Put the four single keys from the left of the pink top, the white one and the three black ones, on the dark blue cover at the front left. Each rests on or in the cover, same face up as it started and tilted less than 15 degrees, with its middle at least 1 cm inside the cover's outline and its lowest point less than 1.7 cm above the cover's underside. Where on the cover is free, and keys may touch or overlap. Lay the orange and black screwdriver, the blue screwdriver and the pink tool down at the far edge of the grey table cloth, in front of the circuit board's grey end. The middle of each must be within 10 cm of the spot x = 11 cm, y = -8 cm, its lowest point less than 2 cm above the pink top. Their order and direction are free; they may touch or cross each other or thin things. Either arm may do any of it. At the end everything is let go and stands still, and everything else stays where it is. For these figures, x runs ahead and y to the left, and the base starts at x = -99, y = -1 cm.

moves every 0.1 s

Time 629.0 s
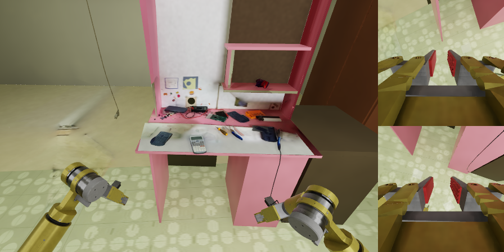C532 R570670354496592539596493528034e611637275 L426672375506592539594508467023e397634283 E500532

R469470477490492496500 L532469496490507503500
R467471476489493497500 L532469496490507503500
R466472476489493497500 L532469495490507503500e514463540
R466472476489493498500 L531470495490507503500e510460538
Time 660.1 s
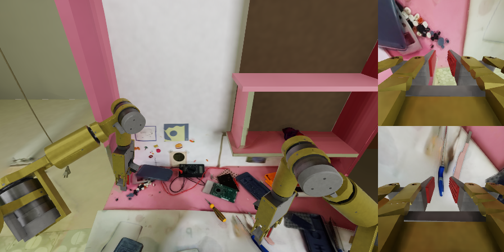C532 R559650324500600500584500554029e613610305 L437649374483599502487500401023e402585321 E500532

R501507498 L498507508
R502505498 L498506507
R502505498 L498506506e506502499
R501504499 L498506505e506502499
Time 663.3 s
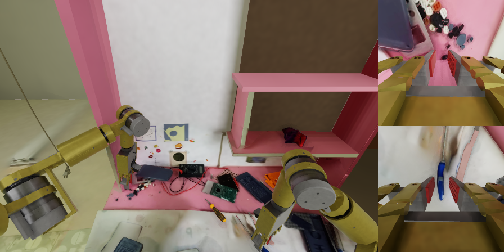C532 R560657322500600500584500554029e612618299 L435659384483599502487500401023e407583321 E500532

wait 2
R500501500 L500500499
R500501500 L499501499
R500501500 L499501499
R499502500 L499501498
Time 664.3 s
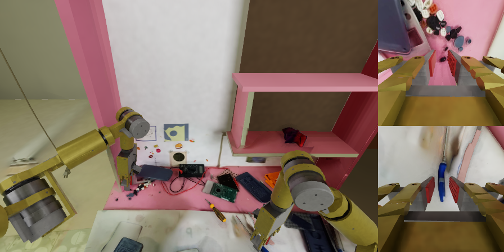C532 R560658322500600500584500554029e612619298 L436660383484599502486500401023e406585321 E500532

R500502500e496505496 L499501500
R500502500e496505495 L500501499
R499502499 L500501499
R500502500 L500502500
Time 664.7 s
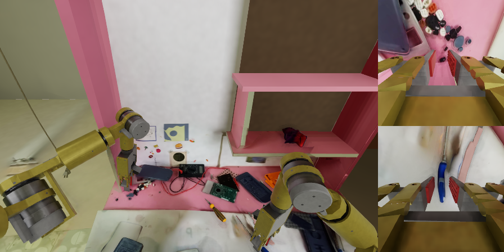C532 R560659322500600500584500554029e611620297 L436660382484599502486500401023e406585321 E500532

R500503500
R500503500 L500501500
R500502500 L500502500
R500502500
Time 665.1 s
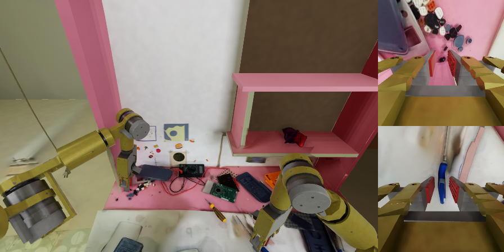C532 R560660322499600500584500554029e611621297 L435661382484599502487500401023e406586321 E500532

L499501499
Re495504496 L499501500
Re495504496 L500502500
hold
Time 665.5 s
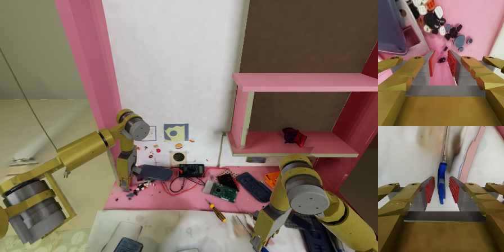C532 R560661322500600500584500554029e610622296 L435662382484599502487500401023e405586321 E500532

L500501500
L500500500
L500500500
L500500500
L500498499
L500498499
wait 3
R500500500500500500495 L500499500500500500495
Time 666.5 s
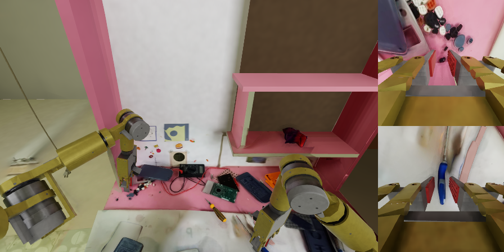C532 R560661322500600500584500554029e610622296 L435662382484599502487500401023e406586321 E500532

R500500500500500500495 L500499500500500500495
R500500500500500500495 L500500500500500500495
R500500500500500500495 L500500500500500500495
R500499500500500500495 L500499500500500500495
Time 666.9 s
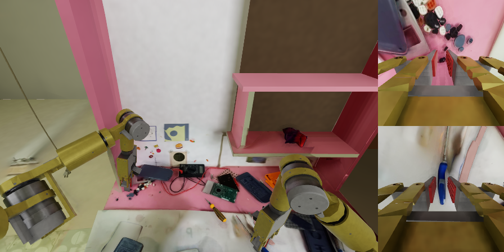C532 R560661322500600500584500554021e610622296 L436661382484599502487500401015e406586321 E500532

R500499500500500500495 L500499500500500500495
R500500500500500500495 L500500500500500500495
R500500500500500500495 L500500500500500500495
R500499500500500500495 L500499500500500500495
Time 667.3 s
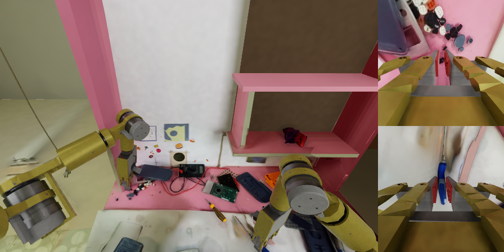C532 R560661322500600500584500554015e610622296 L436661382484599502487500401009e406586321 E500532

R500499500500500500495 L500499500500500500495
R500500500500500500495 L500500500500500500495
R500500500500500500495 L500500500500500500495
R498489501500500500509 L503490499500500500509
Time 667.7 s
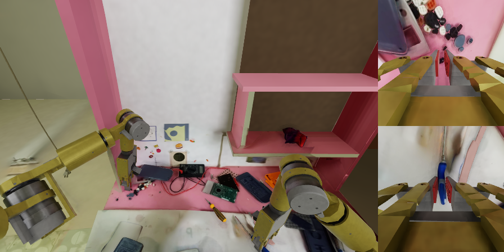C532 R560660322500600500584500554015e609621297 L436661382484599502487499401009e405586321 E500532

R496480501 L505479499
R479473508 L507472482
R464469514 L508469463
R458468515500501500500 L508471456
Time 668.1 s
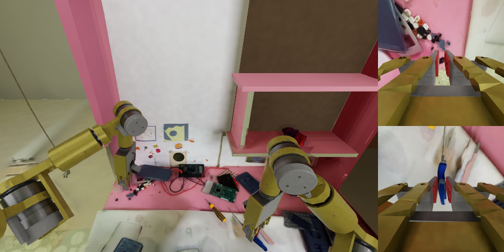C532 R550649326500600499584500554014e598613303 L438649371483598502487500401010e403588320 E500532

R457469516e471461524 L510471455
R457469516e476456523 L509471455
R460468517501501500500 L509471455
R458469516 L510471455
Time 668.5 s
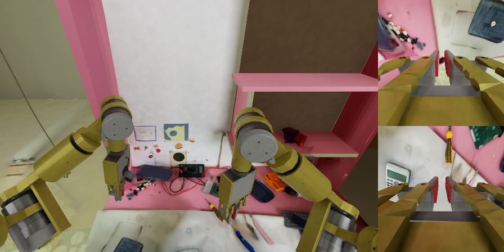C532 R532636333500600500585500552014e586597312 L440636351482598502488500401010e403593318 E500532

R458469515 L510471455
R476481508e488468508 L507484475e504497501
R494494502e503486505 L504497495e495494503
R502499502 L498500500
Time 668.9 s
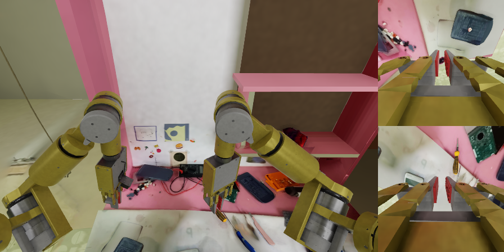C532 R523630336500600499585501553014e579586314 L442631341483599501487499401010e406593318 E500532

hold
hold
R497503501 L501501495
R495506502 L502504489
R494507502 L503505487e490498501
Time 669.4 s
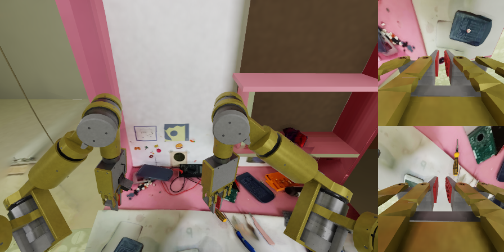C532 R522631337500600500585500552014e579586314 L443632338483599502487499401010e406595318 E500532

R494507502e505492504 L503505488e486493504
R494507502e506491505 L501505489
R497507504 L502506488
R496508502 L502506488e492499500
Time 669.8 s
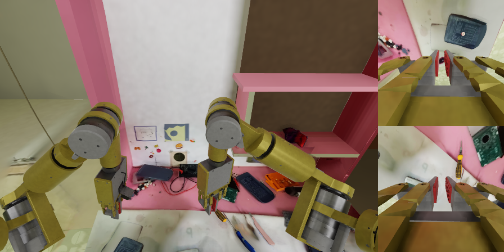C532 R519635338500600500585500552014e580585315 L445634333484599502487500401010e403595318 E500532

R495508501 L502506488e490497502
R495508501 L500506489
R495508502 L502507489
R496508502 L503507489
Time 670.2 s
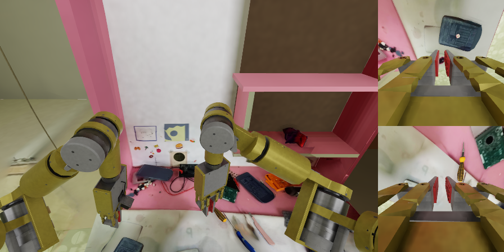C532 R517638339500600500585500552014e579585315 L445637329483599502487500401010e402595318 E500532

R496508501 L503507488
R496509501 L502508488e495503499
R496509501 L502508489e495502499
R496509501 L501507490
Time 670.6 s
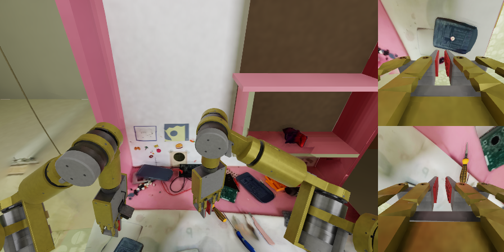C532 R515642340500600500585500552014e578587314 L446640324483599502487500401010e401598317 E500532

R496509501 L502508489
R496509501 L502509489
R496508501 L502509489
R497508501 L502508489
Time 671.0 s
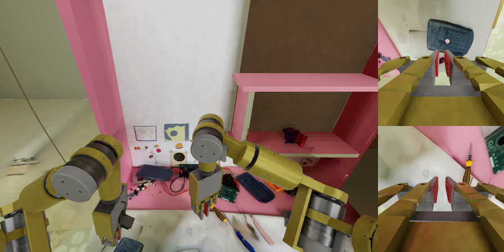C532 R514646340500600500585500552014e577588313 L447644319483599502487500401010e402601315 E500532

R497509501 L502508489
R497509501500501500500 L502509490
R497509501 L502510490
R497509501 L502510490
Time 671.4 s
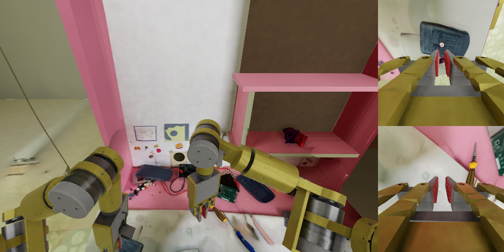C532 R512650341500600500586500551014e577589313 L448648315483599502487500401010e402605313 E500532

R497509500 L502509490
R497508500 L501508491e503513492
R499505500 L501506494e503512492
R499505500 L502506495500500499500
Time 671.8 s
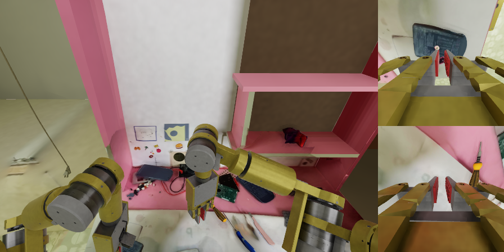C532 R511653341500600500586500551014e576591312 L448651312484599502487500401010e403609311 E500532

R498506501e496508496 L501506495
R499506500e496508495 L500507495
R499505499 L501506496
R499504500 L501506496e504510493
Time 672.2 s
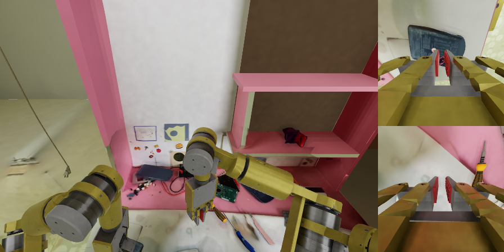C532 R511656341500600500586500551014e575593311 L449654310484599502487500401010e403611309 E500532

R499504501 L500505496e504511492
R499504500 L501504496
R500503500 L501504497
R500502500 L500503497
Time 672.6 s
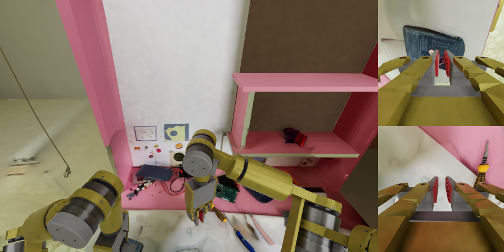C532 R510657342500600500586500551014e575594311 L449656308484599502488500401010e404614307 E500532

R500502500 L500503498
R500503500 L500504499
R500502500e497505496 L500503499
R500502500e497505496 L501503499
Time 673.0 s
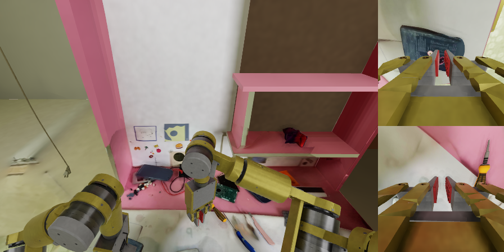C532 R510659342500600500586500552014e574595310 L449658308484599502487500401010e404616305 E500532

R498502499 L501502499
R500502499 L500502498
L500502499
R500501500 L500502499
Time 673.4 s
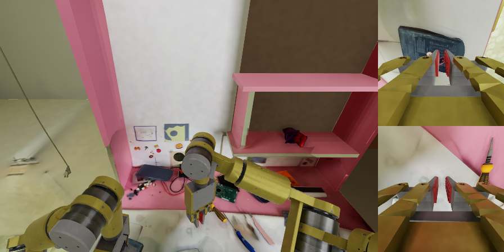C532 R510659342500600500586500551014e574595310 L449659308484599502487500401010e405618304 E500532

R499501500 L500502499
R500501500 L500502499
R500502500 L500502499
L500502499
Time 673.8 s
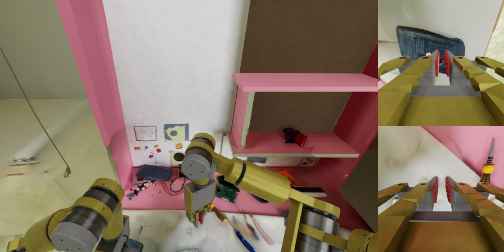C532 R510660342500600500586500551014e574596309 L449660307484599502487500401010e405619303 E500532

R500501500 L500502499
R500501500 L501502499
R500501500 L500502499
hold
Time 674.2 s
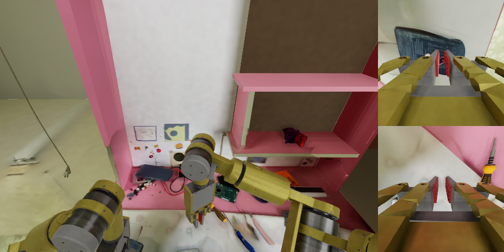C532 R510660342500600500586500551014e574596309 L449660307484599502487500401010e405620302 E500532

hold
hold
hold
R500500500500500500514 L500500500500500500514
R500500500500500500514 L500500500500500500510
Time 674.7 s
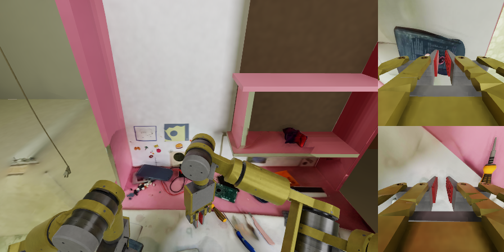C532 R510660342500600500586500551021e574596309 L449660307484599502487500401015e406621301 E500532

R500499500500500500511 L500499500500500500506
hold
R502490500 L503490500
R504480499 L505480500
